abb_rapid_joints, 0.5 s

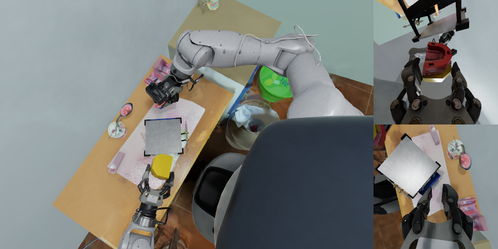R joints 125 30 -120 -103 -22 -42 53, 428 -196 258, 25 66 -71, 94 -35 0, 24. L joints -101 48 124 -106 -94 38 -25, 315 23 277, 17 -98 -6, 94 14 30, 72. Camera 228 -7 972, 10 -22 -97, -90 -43 0
T_ROB_R: MoveAbsJ [125.0,30.1,-120.5,-103.0,-22.2,-42.2,53.4], vmax, fine, tool0;
T_ROB_R: g_MoveTo 24.1;
T_ROB_L: MoveAbsJ [-100.6,47.7,124.1,-106.3,-93.9,37.8,-25.4], vmax, fine, tool0;
T_ROB_L: g_MoveTo 71.6;

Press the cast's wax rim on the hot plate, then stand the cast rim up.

T_ROB_R: g_MoveTo 23.7;
T_ROB_L: MoveAbsJ [-100.9,48.2,123.7,-105.9,-42.1,0.7,-46.0], vmax, fine, tool0;
T_ROB_L: g_MoveTo 31.0;
